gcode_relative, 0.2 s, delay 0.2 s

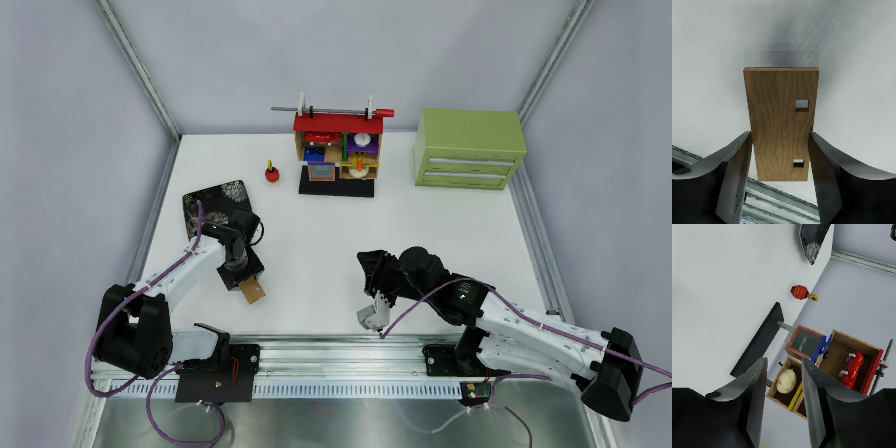R 182 -49 186, 36 79 -50, 16 48 86, 31. L 192 254 54, 19 17 -97, 58 -81 -3, 47. Camera -174 2 951, 51 1 -86, 1 -100 -1

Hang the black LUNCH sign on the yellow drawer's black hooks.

T1 G91 G1 X0.0 Y0.0 Z0.0 A0.0 B0.0 C0.0 S29.8
T2 G91 G1 X0.0 Y0.0 Z0.8 A0.0 B0.0 C0.0 S1.6
